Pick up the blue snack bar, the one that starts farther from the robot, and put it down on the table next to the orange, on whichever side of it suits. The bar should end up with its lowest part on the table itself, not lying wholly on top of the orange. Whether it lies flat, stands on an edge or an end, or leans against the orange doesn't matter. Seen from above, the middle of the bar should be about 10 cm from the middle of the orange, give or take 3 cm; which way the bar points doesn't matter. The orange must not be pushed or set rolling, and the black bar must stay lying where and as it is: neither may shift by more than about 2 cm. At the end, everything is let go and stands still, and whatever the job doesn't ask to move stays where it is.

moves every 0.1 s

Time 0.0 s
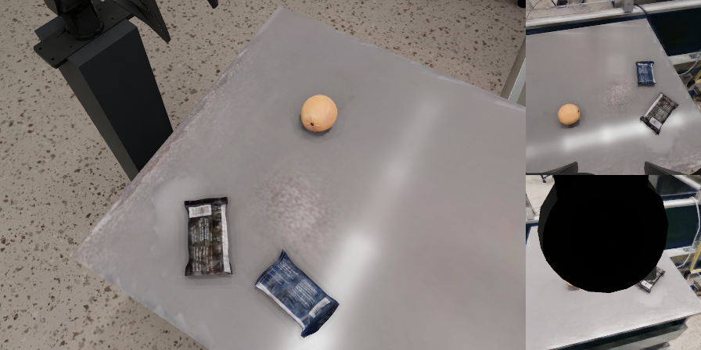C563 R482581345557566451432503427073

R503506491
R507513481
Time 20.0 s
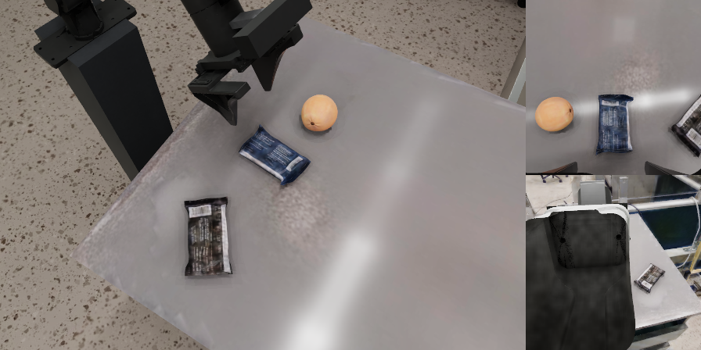C563 R499611337545582466437503422074

R495490503
R496491503
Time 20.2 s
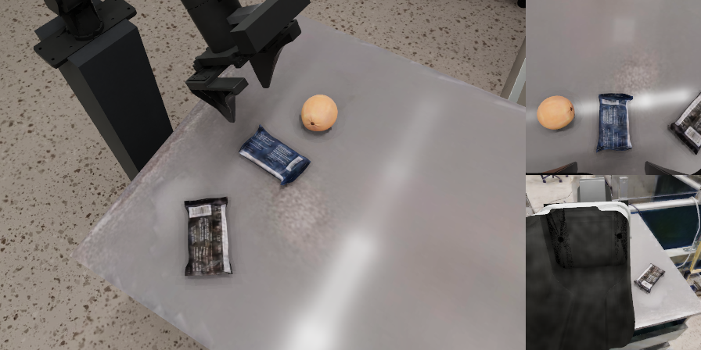C563 R499610338546582466437503422074

R498494502
R499499501
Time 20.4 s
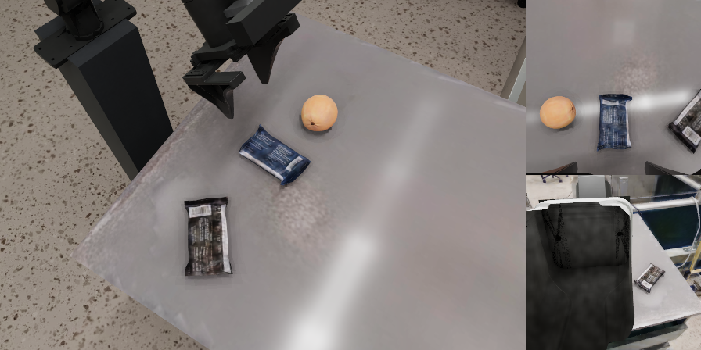C563 R498609338546582465437503422074

hold
hold
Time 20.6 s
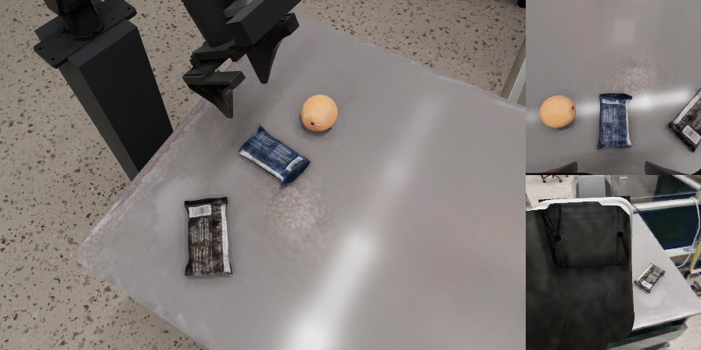C563 R498609338546582466437503422074

hold
hold
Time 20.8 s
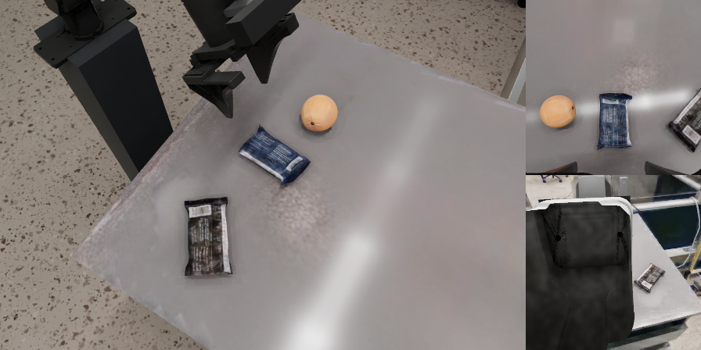C563 R498609338546582466437503422074

hold
hold
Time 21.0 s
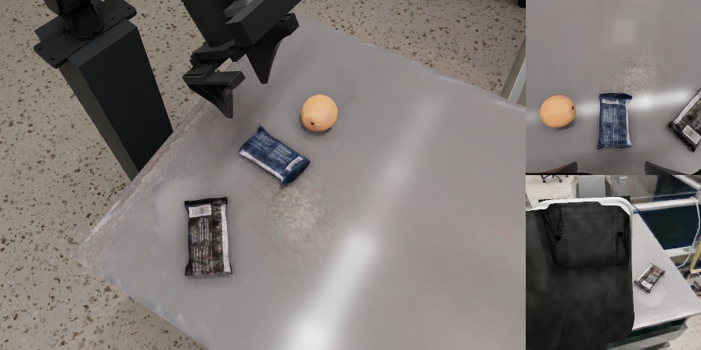C563 R498609338546582466437503422074

hold
hold
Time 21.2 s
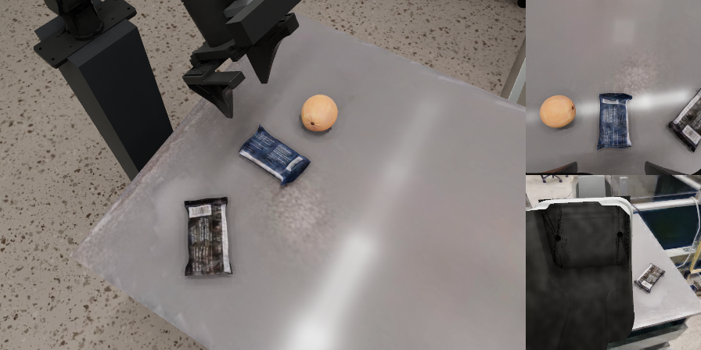C563 R498609338546582466437503422074

hold
hold
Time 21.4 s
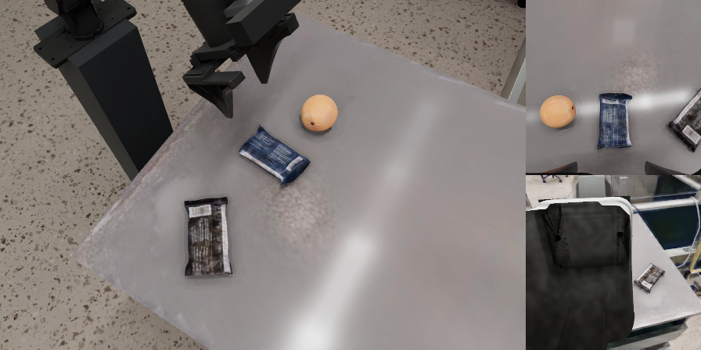C563 R498609338546582466437503422074

hold
hold
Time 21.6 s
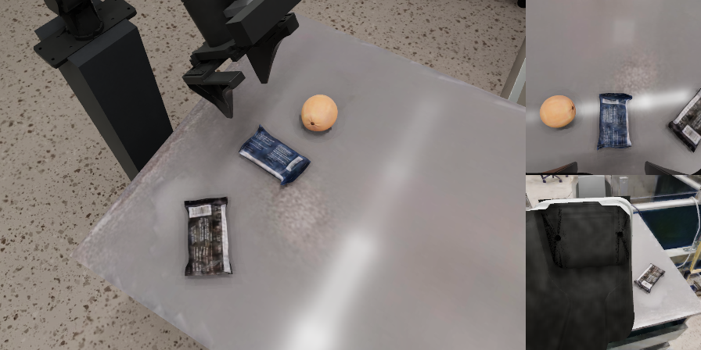C563 R498609338546582466437503422074

done
